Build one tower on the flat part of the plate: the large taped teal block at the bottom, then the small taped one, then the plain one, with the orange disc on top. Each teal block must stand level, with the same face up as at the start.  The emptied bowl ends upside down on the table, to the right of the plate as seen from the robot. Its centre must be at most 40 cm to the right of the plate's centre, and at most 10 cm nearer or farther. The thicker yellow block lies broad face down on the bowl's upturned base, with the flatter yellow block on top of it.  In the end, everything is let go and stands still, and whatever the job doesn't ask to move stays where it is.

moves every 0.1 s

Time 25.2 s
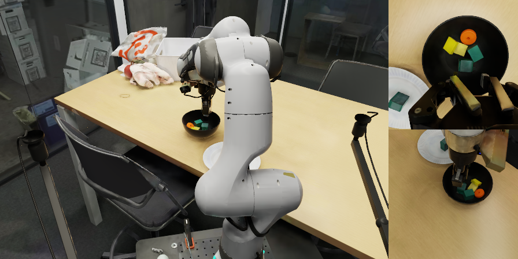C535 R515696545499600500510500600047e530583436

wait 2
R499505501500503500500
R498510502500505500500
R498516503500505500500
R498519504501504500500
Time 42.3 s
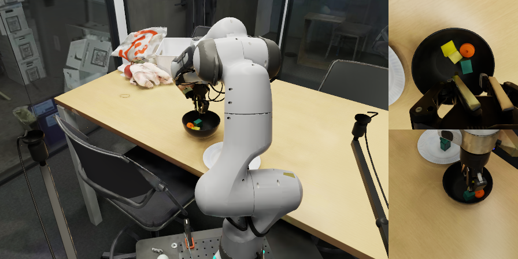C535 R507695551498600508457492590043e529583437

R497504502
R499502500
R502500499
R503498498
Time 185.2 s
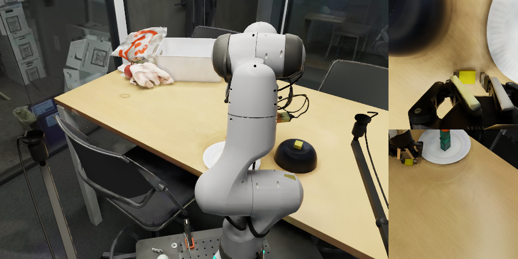C535 R570713522500600498401500484048e540578431

R503503501
R502502501
hold
hold
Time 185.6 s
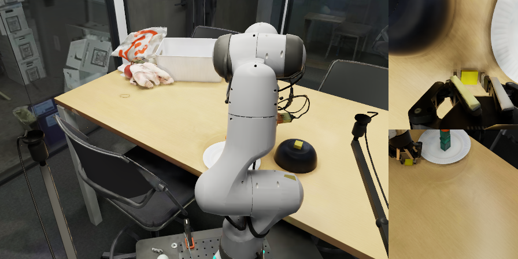C535 R571714522500600498401500483048e540579431

hold
hold
R500499500500500500460
R500499500500500500460
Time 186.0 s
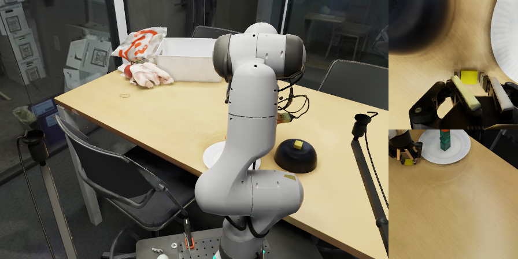C535 R570714523500600499402500483040e540579431

R500499500500500500460
R500500500500500500465
R500500499500500500469
R500500499500500500469
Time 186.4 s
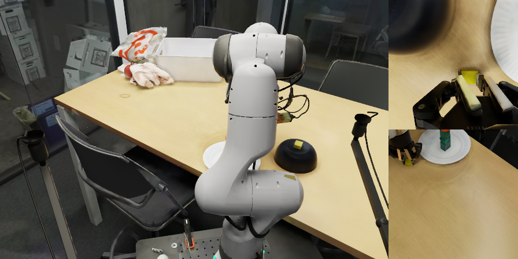C535 R571714523500600499402500483031e540578431

R500500499500500500469
hold
R500492499
R500484499
R500471499
R500459497
R500448494499505500490
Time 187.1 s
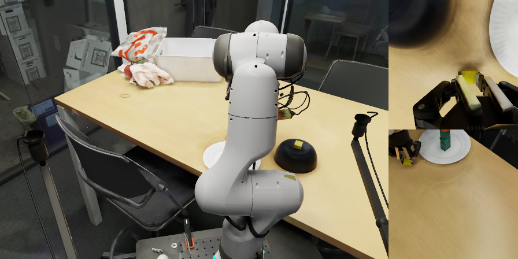C535 R570709525500600501402500483031e540577429

R501442491498509500490
R507441484497514499490
R512443479497517499490
R522456471497519499490
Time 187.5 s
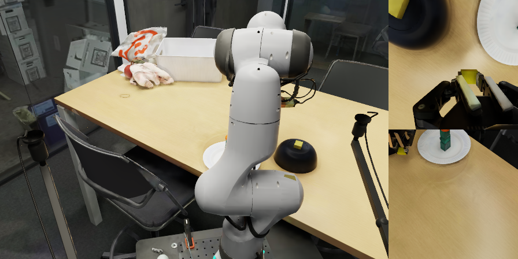C535 R573694524499600501400499494031e541573421

R530468465497520499490
R533479461497519499490
R535488457496519499490
R535493454496519499490
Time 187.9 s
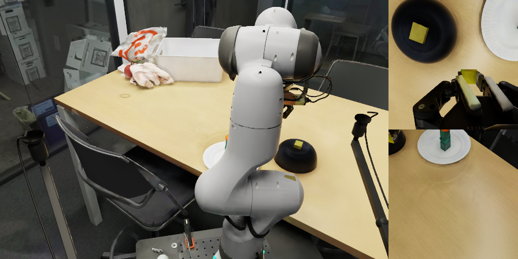C535 R583688517499600501401498512031e543570415

R535495454497519499490
R524495462497514499490
R523495463497515499490
R524495464498515499490
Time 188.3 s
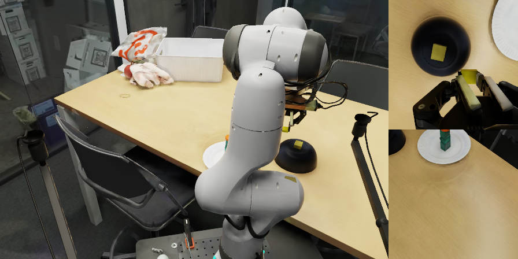C535 R593688509499600500404499526031e545569412

R526495463498516499490
R523495466498514499490
R519498469498512499490
R514501473498510499490
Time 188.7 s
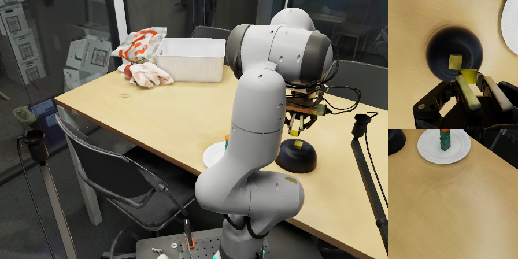C535 R601688502498600500407498538031e546568410

R510504476498508499490
R509504479499507498490
R507503482499506498490
R505502486500505498490
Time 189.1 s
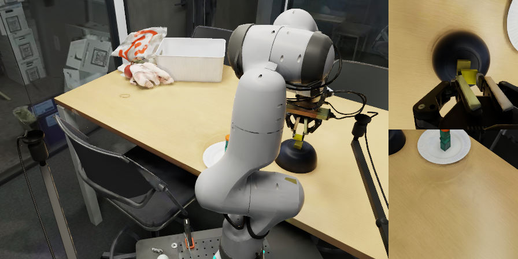C535 R604690498498600499410498543031e547568409

R503503488500504498490
R501505490500503498490
R500505491499503498490
R500506492499503499490
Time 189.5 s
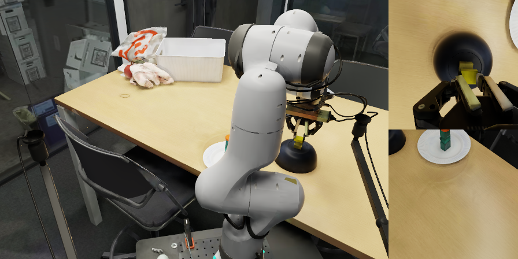C535 R604691497498600499410499543031e547568409

R500506493
R501505494
R501505494
R501504495
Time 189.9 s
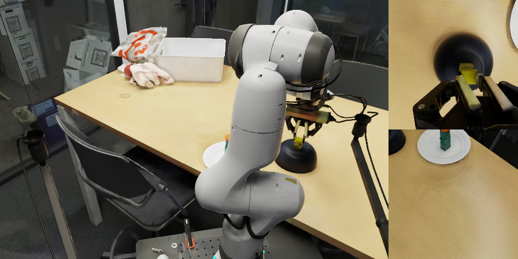C535 R604692497498600499410499544031e547568409

R501503495
R501502495
R501502495
R501502495
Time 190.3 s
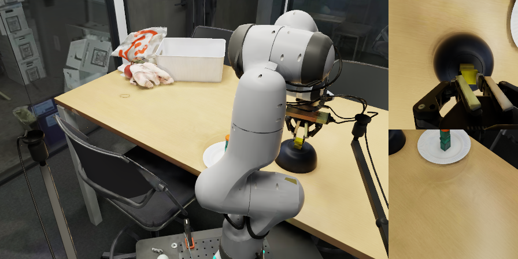C535 R604693496498600499411499545031e547568409

R501501496
R500499497
R500498499
R499498500
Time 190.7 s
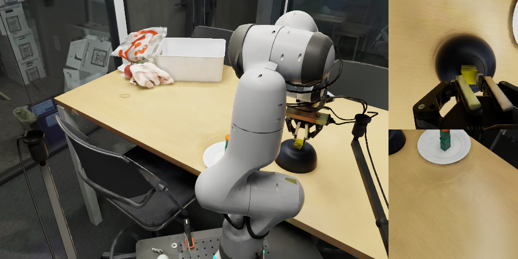C535 R605693496499600498411500546031e547568409

R499498500
R498498500
R498498500
R498498500
R499498500
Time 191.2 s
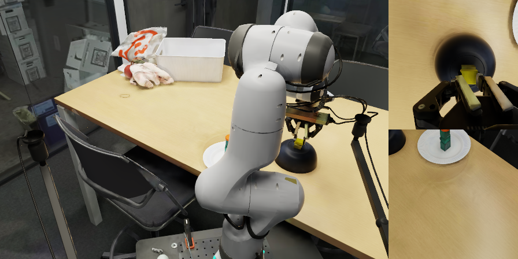C535 R604693496499600499411500546031e547568409

R499498499
hold
hold
hold
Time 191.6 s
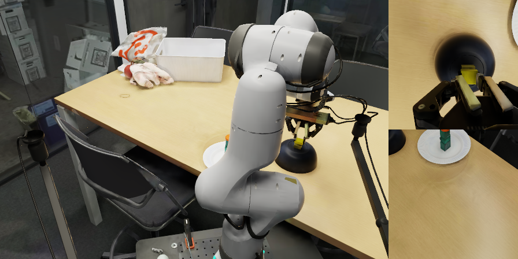C535 R604693496499600499411500546031e547568409

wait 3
R500501500
R500502500
R500503500
R500503500
R500503501
R501503501
R501503501500500499516
R501503502500500499516
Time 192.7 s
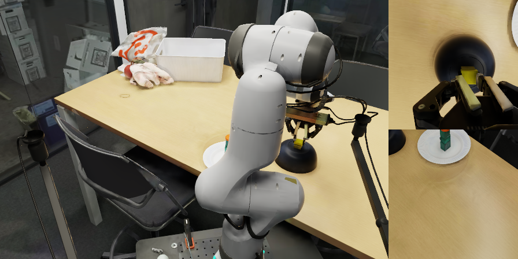C535 R604693495499600498411500546034e547568409

R501502502501500499516
R501502502501500500509
R501502502
R501502501
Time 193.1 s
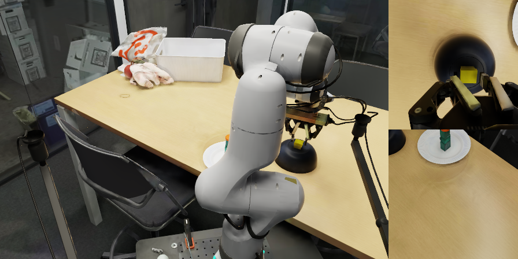C535 R604693495499600499411500546047e547568409

R501501501
R501501501
hold
hold
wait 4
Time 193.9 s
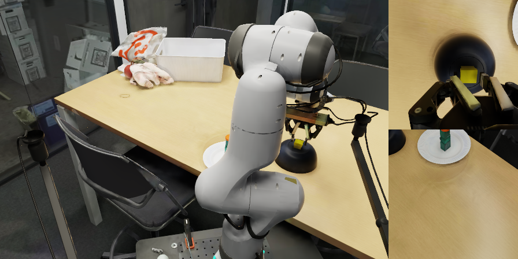C535 R604693495499600499411500546047e547568409

hold
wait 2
R501493501
R501485501
R499466501500499500507
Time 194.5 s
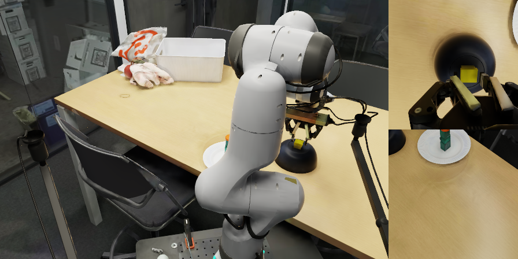C535 R604693496499600500411500546048e547568408

R497448501499498500507
R480437501499498500516
R465433501498497500510
R452444502498498500519
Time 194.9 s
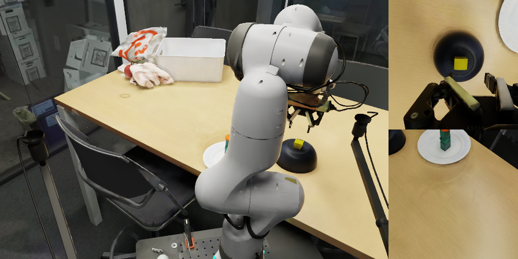C535 R601679499499600501410498543065e545566402

R446457502497499499510
R448469501497500499509
R464481497497500498500
R470485495497501498509
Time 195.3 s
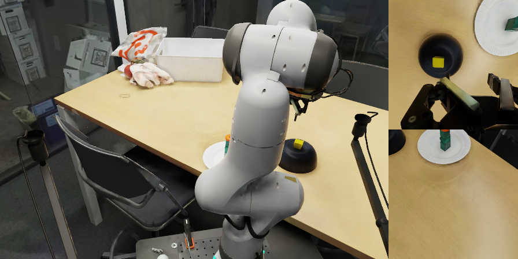C535 R587670503498600502409498541076e543564397

R474486493496501498509
R474486492496501499507
R475485492497501499500
R478486492497501498500
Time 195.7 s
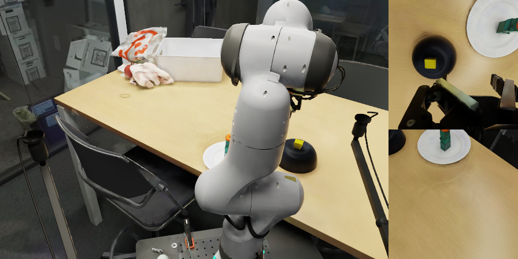C535 R581669504498600501409497541084e542564396

R482487492497501498500
R485488491497501498500
R487489491497501498500
R488489490497501498500
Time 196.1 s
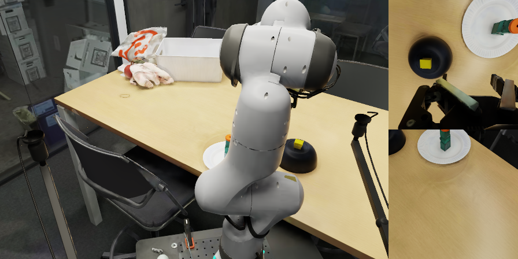C535 R577667505498600502409497540084e541564395

R487489491497502498500
R487489491497502498500
R490490490497502498500
R492491490497501498500
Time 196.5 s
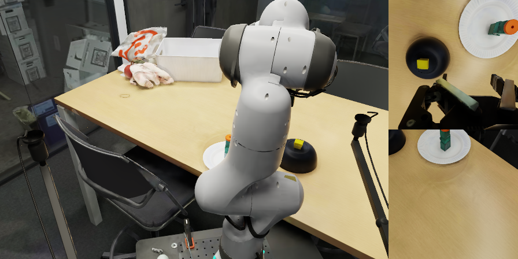C535 R575666505498600502409497540084e541564394

R495492489497501498500
R496493489497501498500
R496493489497501498500
R496493489497501498500
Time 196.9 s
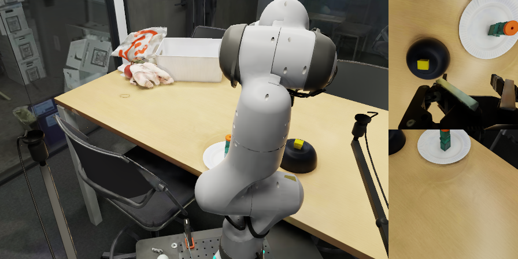C535 R575666505498600501409498541084e541564394

R496493491497501498500
R497495494
R498497497
hold
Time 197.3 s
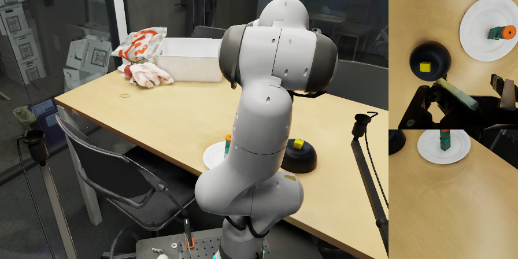C535 R574664503500600499409500541084e541564392

R501502500
R501503500
R501503501
R501502501
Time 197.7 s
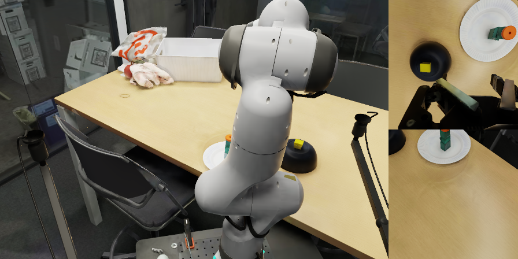C535 R574664503500600498409500541084e541564392

R501502501
R501502501
R501502501
R501502501
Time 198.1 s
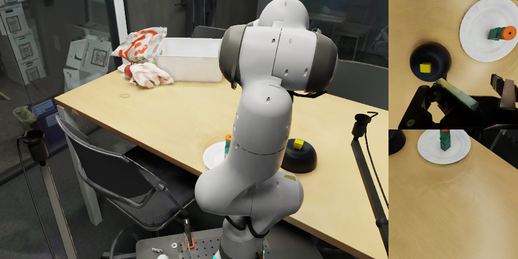C535 R574664502499600498409500541084e541564392

R501501502
R501501502
R501501502
R501500502
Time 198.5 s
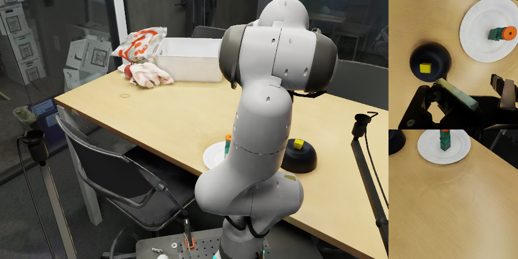C535 R574664502499600498409500541084e541564392

R501500502
R501499502
R501499502
R501499502
R501499502
R501499502
R501499502
R501499502
R501499502
done
